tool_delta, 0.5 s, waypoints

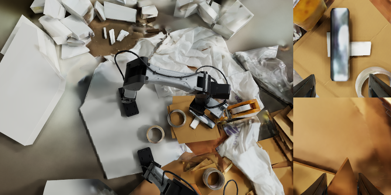R 276 1032 -272, -11 99 1, -48 -4 -88, 35. L 256 930 169, 22 94 -26, -59 -8 -80, 61. Camera 1113, 0 97 23, 100 0 0

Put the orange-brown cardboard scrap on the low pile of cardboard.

R497500517500496503496 L502499500501500500501
